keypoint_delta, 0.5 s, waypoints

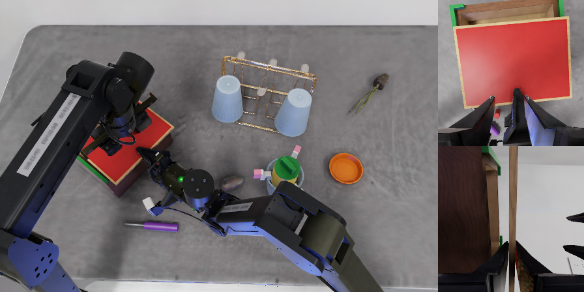R -194 732 351, -78 -1 63, 1 -100 0, 6. L -213 657 347, -18 97 18, 71 0 70, 34. Camera 864, -2 90 44, 100 3 0

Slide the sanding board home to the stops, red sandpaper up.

R499507500500496500500508500 L499500499502500501501501502
